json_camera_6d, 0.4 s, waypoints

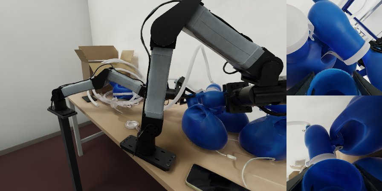R 332 13 509, 19 7 98, 6 99 -9, 53. L 250 9 639, 95 14 -29, -21 -44 -87, 51. Camera 333, 0 -95 -30
{"right": {"position": [0.332, 0.013, 0.509], "rotation": [0.980, -0.077, -0.186, 0.062, 0.994, -0.087], "gripper": 0.053}, "left": {"position": [0.250, 0.009, 0.639], "rotation": [0.253, -0.886, 0.388, -0.205, -0.441, -0.874], "gripper": 0.051}}

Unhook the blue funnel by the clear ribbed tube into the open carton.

{"right": {"position": [0.371, 0.023, 0.499], "rotation": [0.986, -0.011, -0.169, 0.001, 0.998, -0.057], "gripper": 0.012}, "left": {"position": [0.245, 0.011, 0.635], "rotation": [0.289, -0.879, 0.378, -0.243, -0.449, -0.860], "gripper": 0.011}}
